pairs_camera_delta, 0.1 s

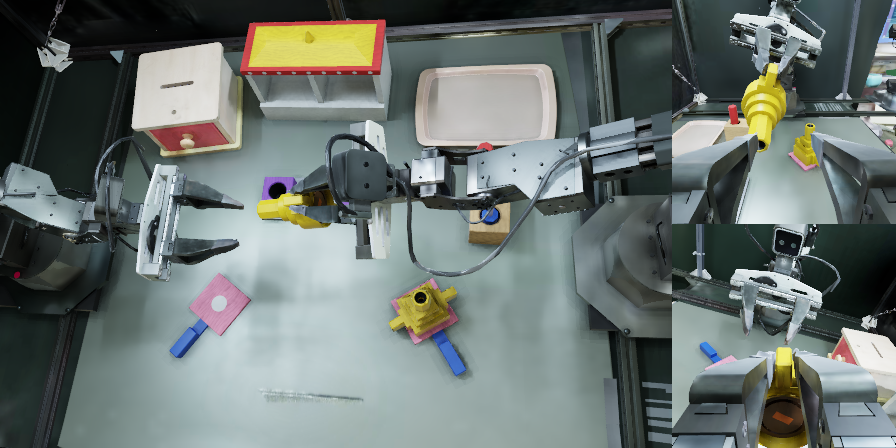R -46 -28 671, -90 7 42, -4 -99 9, 12. L -132 -1 727, 98 1 -19, -8 94 -33, 44. Camera 854, -18 -34 -92

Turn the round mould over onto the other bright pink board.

R: position x=+14 y=+8 z=-13 rotation rx=-11.4 ry=-10.9 rz=+7.4 grip=-12 | L: position x=-1 y=-2 z=-1 rotation rx=-0.2 ry=+0.5 rz=-0.5 grip=+1
